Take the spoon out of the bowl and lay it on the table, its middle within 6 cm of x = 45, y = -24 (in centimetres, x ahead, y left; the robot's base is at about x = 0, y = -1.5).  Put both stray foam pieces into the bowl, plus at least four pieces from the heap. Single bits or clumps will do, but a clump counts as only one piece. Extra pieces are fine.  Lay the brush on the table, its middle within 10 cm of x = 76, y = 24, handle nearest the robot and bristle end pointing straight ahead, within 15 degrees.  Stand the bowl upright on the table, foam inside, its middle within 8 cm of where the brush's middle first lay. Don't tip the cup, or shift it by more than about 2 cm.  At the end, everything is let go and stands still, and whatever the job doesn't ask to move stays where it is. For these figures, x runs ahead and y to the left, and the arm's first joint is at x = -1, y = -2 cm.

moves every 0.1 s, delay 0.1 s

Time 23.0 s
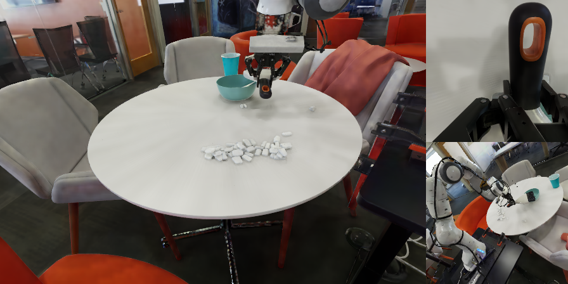C533 R540566429500598520401496516037e609418380

R461485491500483496490
R469489493500487496490
R466492493500487496490
R463495492500485496490
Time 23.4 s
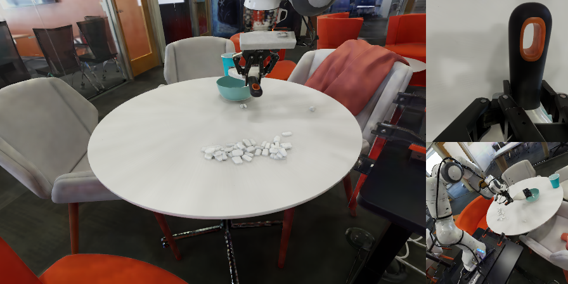C533 R530562426498598521400497502037e607419379

R457496491499483497490
R465496494499487497490
R463497494499487497490
R461498494500485497490
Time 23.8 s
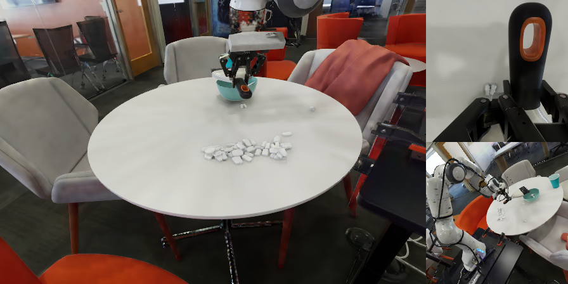C533 R519562423495598521401497488037e603422379

R455498492500483497490
R464498494500487497490
R462500493500486497490
R460501493500485497490
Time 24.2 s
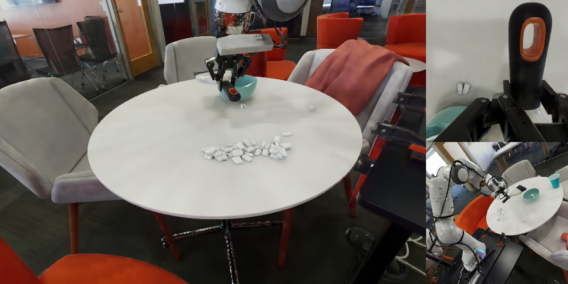C533 R508563420492598521403498475037e599426380

R454502492500483497490
R463501495499487497490
R462504494499487497490
R460507494499486497490
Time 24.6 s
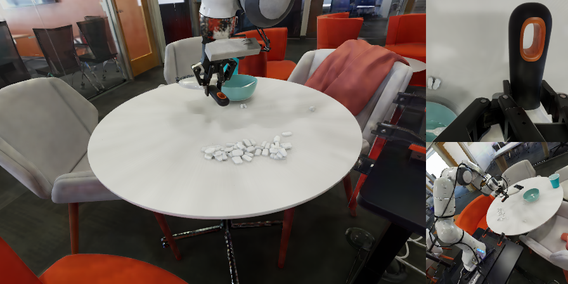C533 R497564417490598520408498462037e594432381

R455509493500483497490
R463507495500487498490
R463512495499487498490
R464517496499485498490
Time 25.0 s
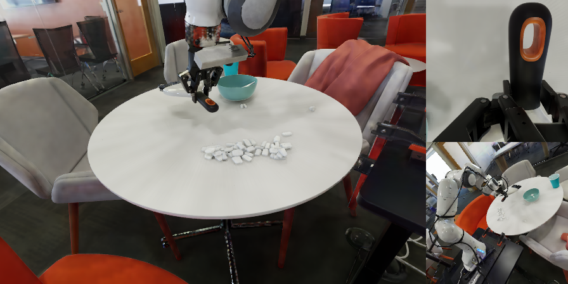C533 R487568414488598518414499450037e589439381

R461522496500483498490
R469517498500487498490
R473520499500489498490
R478520502500490498490
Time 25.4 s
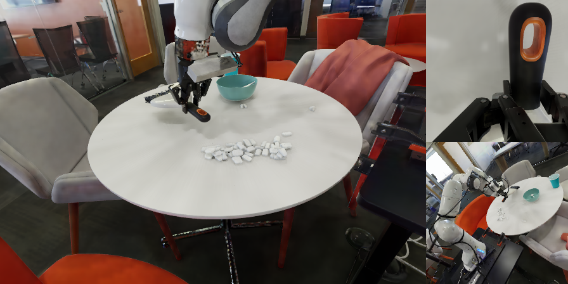C533 R479576411486598516421499439037e584448382

R481519504500490498490
R485513505500492498490
R487511506500495499490
R489508506501497499490
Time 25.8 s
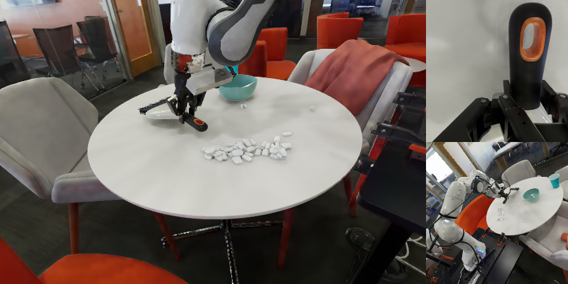C533 R475583410485598515426499433037e581456382

R490506506
R491503506
R492502507
R492501508
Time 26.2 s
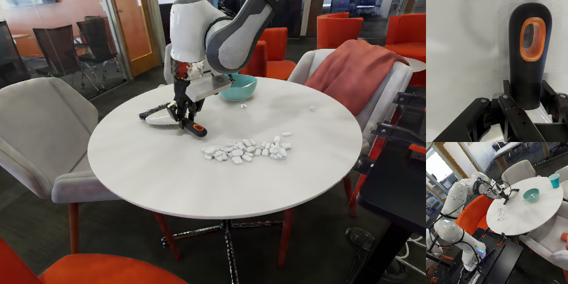C533 R474587410486598514426499432037e580460382

R493500508
R493500508
R493500508
R493498508
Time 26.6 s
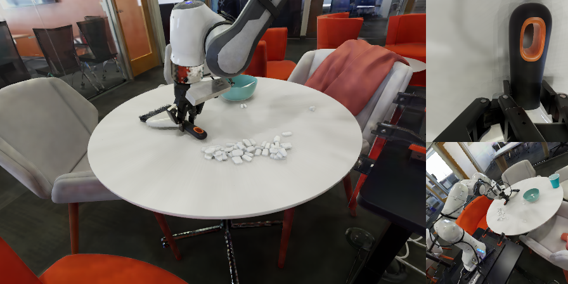C533 R474590410486598514426499432037e579461381

R494498507
R494497507
R495497506
R495497506
R495497506
